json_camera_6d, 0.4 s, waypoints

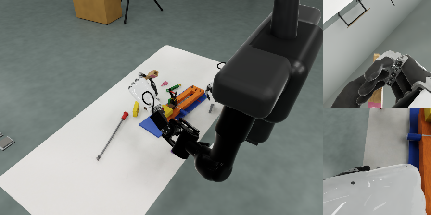R 248 -33 1234, -33 94 -1, -85 -30 43, 27, tips -36 122 221, -30 165 205, -40 120 158, -60 125 150, -80 130 142. L -59 -129 1061, 17 -74 65, -79 -49 -36, 9, tips 36 132 219, 33 158 206, 41 123 159, 61 128 151, 82 134 144. Camera 841, 0 -76 -65
{"right": {"position": [0.248, -0.033, 1.234], "rotation": [-0.398, -0.156, -0.904, -0.854, -0.296, 0.427], "gripper": 0.027, "thumb": [-0.036, 0.122, 0.221], "index": [-0.030, 0.165, 0.205], "middle": [-0.040, 0.120, 0.158], "ring": [-0.060, 0.125, 0.150], "little": [-0.080, 0.130, 0.142]}, "left": {"position": [-0.059, -0.129, 1.061], "rotation": [-0.585, 0.453, 0.673, -0.794, -0.490, -0.360], "gripper": 0.009, "thumb": [0.036, 0.132, 0.219], "index": [0.033, 0.158, 0.206], "middle": [0.041, 0.123, 0.159], "ring": [0.061, 0.128, 0.151], "little": [0.082, 0.134, 0.144]}}

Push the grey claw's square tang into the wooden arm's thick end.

{"right": {"position": [0.254, -0.039, 1.248], "rotation": [-0.378, -0.038, -0.925, -0.873, -0.318, 0.370], "gripper": 0.034, "thumb": [-0.036, 0.122, 0.221], "index": [-0.031, 0.165, 0.205], "middle": [-0.040, 0.120, 0.158], "ring": [-0.060, 0.125, 0.150], "little": [-0.080, 0.130, 0.142]}, "left": {"position": [-0.059, -0.130, 1.061], "rotation": [-0.585, 0.452, 0.673, -0.794, -0.490, -0.360], "gripper": 0.000, "thumb": [0.036, 0.132, 0.219], "index": [0.033, 0.158, 0.206], "middle": [0.041, 0.123, 0.159], "ring": [0.061, 0.128, 0.151], "little": [0.082, 0.134, 0.144]}}
